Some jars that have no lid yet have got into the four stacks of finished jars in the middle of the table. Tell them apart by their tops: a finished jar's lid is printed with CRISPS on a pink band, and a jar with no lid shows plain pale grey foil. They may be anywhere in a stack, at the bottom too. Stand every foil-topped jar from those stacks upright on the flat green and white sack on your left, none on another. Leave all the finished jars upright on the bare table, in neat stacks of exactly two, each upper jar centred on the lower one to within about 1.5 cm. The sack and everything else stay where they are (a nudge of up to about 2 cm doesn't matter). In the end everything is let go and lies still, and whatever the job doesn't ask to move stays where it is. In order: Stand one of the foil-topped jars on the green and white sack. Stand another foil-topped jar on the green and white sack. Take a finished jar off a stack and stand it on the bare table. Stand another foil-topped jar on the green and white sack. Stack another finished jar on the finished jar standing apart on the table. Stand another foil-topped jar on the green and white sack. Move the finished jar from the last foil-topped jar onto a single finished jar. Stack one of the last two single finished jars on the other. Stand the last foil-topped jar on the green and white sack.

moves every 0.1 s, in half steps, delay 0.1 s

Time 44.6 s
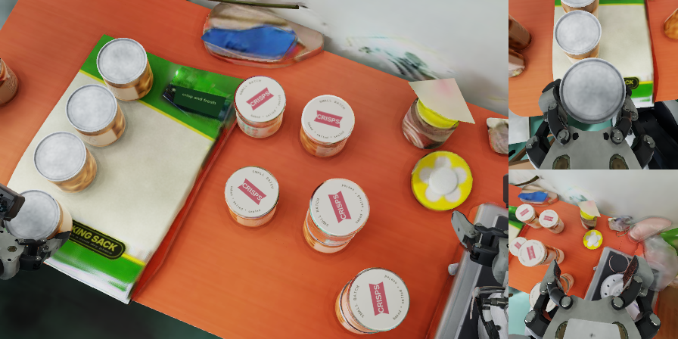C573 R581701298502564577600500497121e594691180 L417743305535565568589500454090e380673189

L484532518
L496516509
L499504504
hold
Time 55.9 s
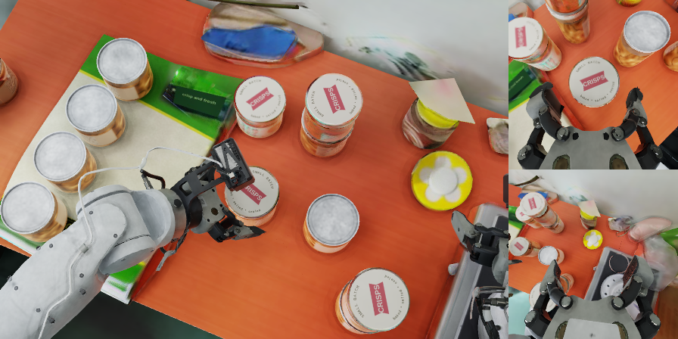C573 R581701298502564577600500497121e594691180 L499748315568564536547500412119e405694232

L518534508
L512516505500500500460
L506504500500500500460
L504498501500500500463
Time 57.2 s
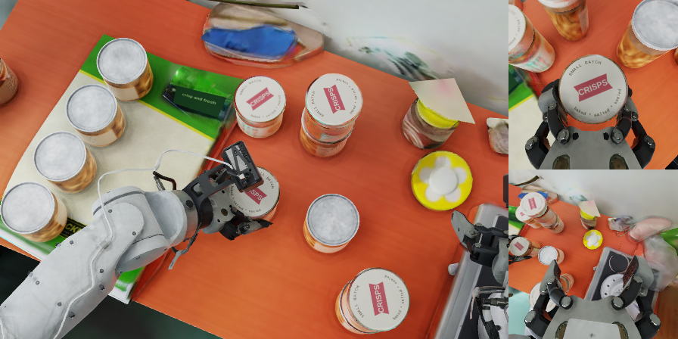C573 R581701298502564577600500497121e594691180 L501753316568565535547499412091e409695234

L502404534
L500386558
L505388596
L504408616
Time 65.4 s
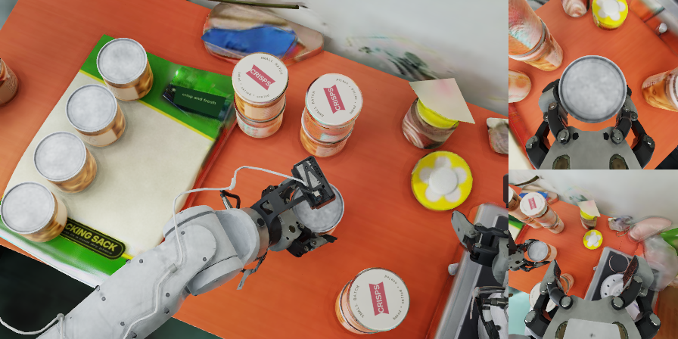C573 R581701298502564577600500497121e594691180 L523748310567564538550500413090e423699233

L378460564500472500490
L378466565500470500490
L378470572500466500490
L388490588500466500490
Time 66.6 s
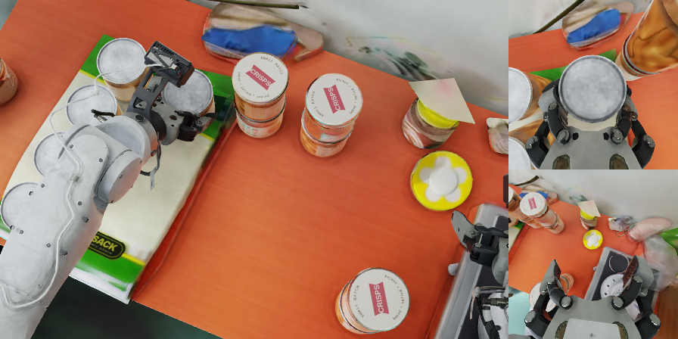C573 R581701298502564577600500497121e594691180 L474747356542564565584500446089e417694243

L499506504
hold
hold
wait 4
L500500500500498500531
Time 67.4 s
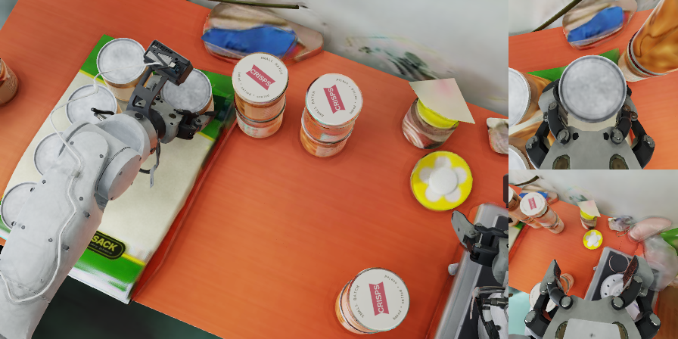C573 R581701298502564577600500497121e594691180 L473748357542564565584499446089e417694244

L500500500500498500531
L498500500500500500525
L498502499500500502507
hold
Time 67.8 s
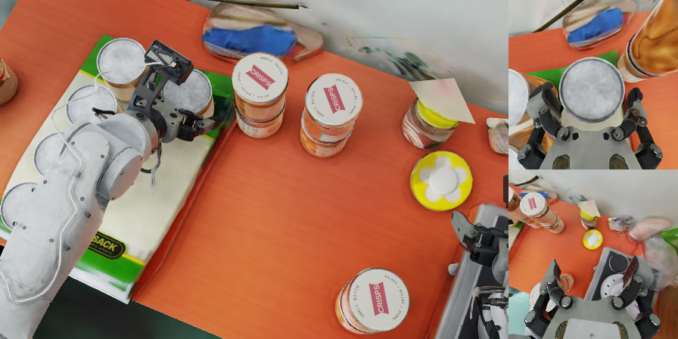C573 R581701298502564577600500497121e594691180 L474748357542564565584500446118e417694244

L498502499
L498504499
L491480480
L486458460
L472426447
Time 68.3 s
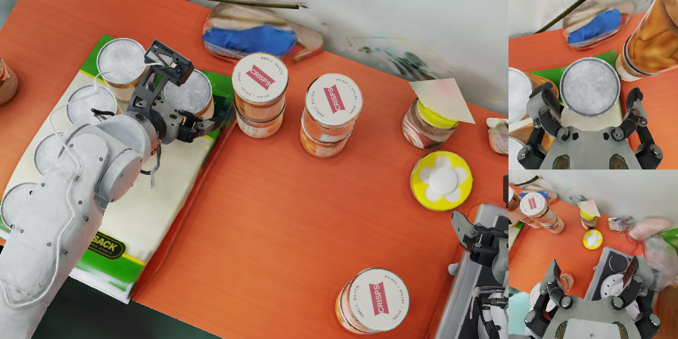C573 R581701298502564577600500497121e594691180 L473744355541564565584500446119e416694242

L464404439
L462412456
L464434472
L476472485
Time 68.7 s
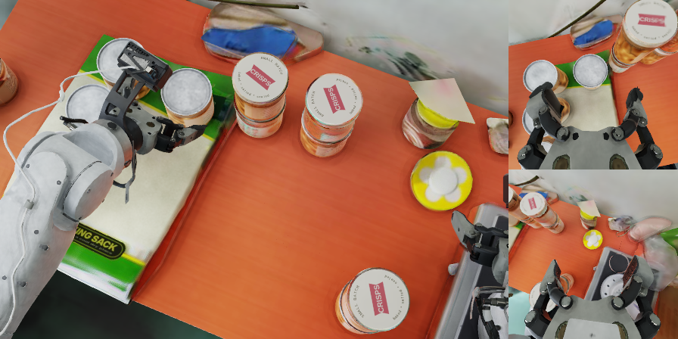C573 R581701298502564577600500497121e594691180 L468728345542564565584500446119e407695234

L488494495
L495506495
L495504497
L495504497
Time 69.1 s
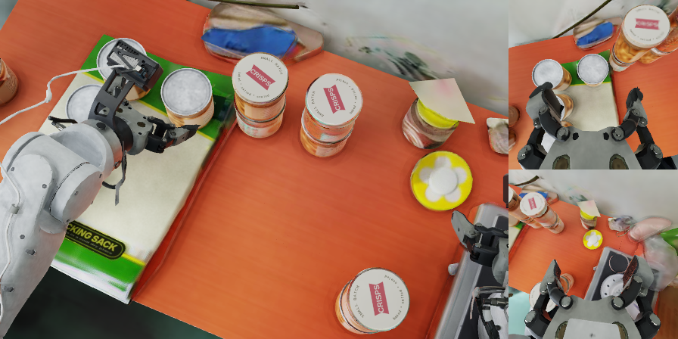C573 R581701298502564577600500497121e594691180 L466725344541564565584500446119e405694233

L495504497
L495504497
L495504497
L498504499
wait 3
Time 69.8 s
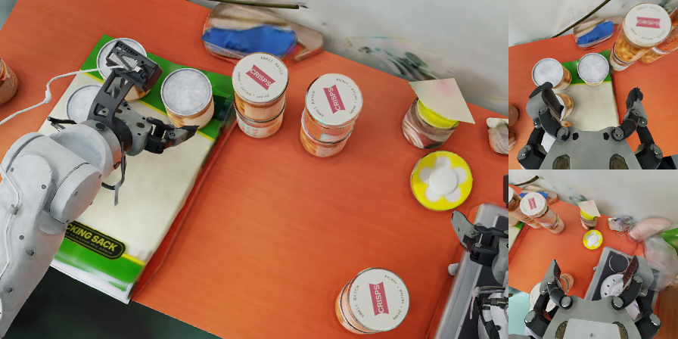C573 R581701298502564577600500497121e594691180 L465725344541564565584500446119e405694233

hold
hold
hold
hold
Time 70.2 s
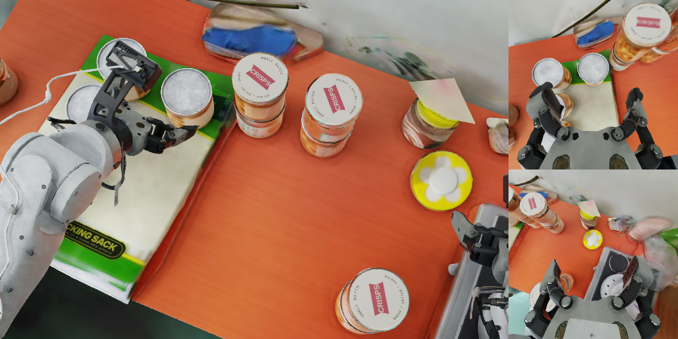C573 R581701298502564577600500497121e594691180 L465725344541564565584500447119e405694233

hold
hold
hold
hold
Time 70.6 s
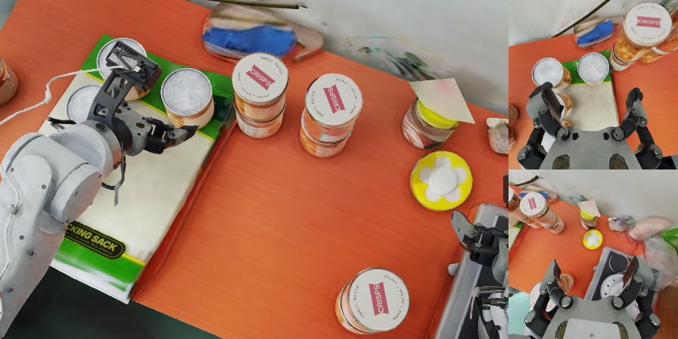C573 R581701298502564577600500497121e594691180 L465725344541564565585500447119e405694233

done
